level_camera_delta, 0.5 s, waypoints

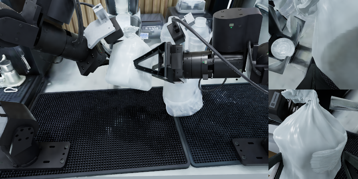R 27 233 352, -94 23 27, 35 65 67, 97. L -62 249 412, 62 59 51, 42 29 -86, 0. Camera 427, 0 65 76, 100 0 0

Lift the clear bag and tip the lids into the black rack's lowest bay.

R497469523477489511498 L499462499496476491500
